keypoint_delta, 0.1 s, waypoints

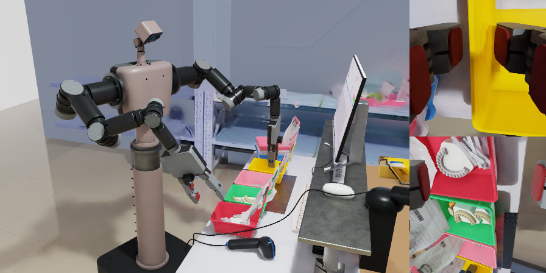R 21 762 1370, 49 85 20, -81 36 46, 106. L 365 850 1897, 5 99 12, -37 13 -92, 38. Base. Head 16 48. Camera 900, 0 34 94, 100 0 0

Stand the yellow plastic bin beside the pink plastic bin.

R500500500 L500500500502499504498501496 B500500500 E500500
